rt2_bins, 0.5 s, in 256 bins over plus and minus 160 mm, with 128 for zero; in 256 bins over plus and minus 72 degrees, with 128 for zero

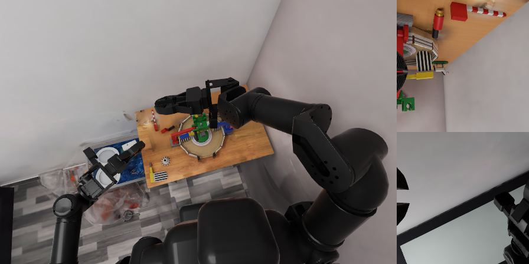R 449 145 359, 3 99 -11, -89 8 45, 14. L 395 272 141, 60 -77 -21, 2 -24 97, 2. Camera 163 52 908, 31 -4 -95, -15 -99 -1

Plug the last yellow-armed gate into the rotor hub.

0 124 137 113 142 177 107 214 128 128 128 128 128 128 252
